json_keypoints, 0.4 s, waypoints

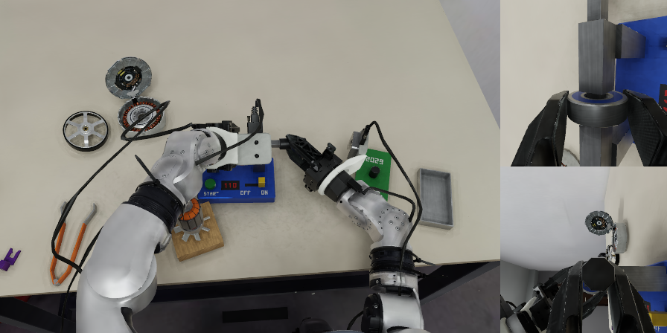R 414 -132 103, 88 47 0, 0 1 -100, 19. L 433 -39 104, 44 -46 -77, -80 19 -57, 42. Camera 60 31 687, 48 -12 -87, -25 -97 0
{"right": {"points": [307.9, -188.9, 102.3, 413.8, -132.7, 122.4, 413.8, -132.2, 83.4]}, "left": {"points": [380.4, 16.2, 196.4, 408.9, -33.1, 86.3, 458.0, -45.1, 121.7]}}

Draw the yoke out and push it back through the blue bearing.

{"right": {"points": [313.8, -166.9, 104.0, 419.4, -109.9, 121.2, 419.4, -109.9, 86.6]}, "left": {"points": [380.2, 16.0, 196.3, 425.2, -37.3, 98.2, 441.1, -41.2, 109.6]}}
